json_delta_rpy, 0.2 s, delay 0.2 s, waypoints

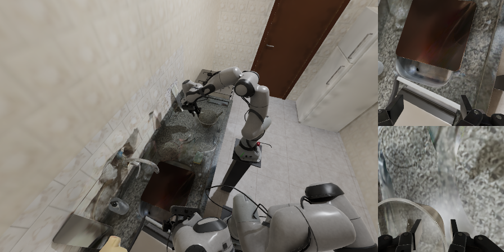R 491 -449 146, -31 5 -95, 94 -11 -31, 44. L 313 412 315, 31 -25 -92, -93 -29 -24, 80. Camera 232 484 1150, 21 -60 -77, -94 -34 1

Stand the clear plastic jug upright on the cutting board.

{"right": {"position": {"x": 8.8, "y": -38.4, "z": -3.2}, "rotation": {"roll": -0.4, "pitch": 1.2, "yaw": 0.5}}, "left": {"position": {"x": 0.4, "y": -0.3, "z": -2.5}, "rotation": {"roll": 0.4, "pitch": 0.5, "yaw": -0.2}, "grip": 0.91}}
